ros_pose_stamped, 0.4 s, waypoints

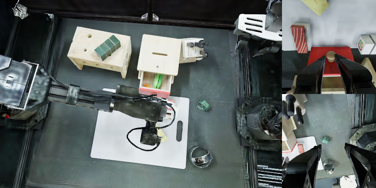R 173 -290 249, -1 -1 -100, -16 -99 1, 41. L 32 -41 87, 25 -4 -97, 5 100 -3, 15. Camera -104 -3 728, 25 2 -97, 8 -100 0
right_pose: {position: {x: 0.1726, y: -0.2896, z: 0.2492}, orientation: {x: 0.997, y: -0.083, z: -0.005, w: 0.003}}
right_gripper: {position: 0.0414}
left_pose: {position: {x: 0.0319, y: -0.0410, z: 0.0866}, orientation: {x: 0.025, y: 0.991, z: -0.017, w: 0.127}}
left_gripper: {position: 0.0155}

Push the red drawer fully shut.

right_pose: {position: {x: 0.1723, y: -0.2893, z: 0.2487}, orientation: {x: 0.997, y: -0.082, z: 0.001, w: 0.006}}
right_gripper: {position: 0.0419}
left_pose: {position: {x: 0.0621, y: -0.0403, z: 0.0579}, orientation: {x: 0.036, y: 0.990, z: -0.002, w: 0.133}}
left_gripper: {position: 0.0000}
